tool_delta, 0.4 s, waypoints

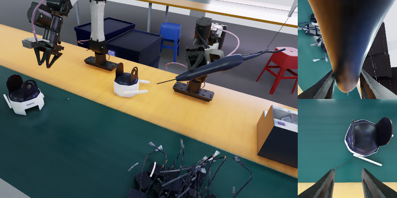R -400 402 767, -23 86 -45, -90 -1 44, 40. L 177 331 635, -29 26 -92, -40 -91 -13, 35. Camera 580, 4 58 81, 100 -7 0

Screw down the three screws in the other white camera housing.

R527508509502505498500 L500500500500500500465
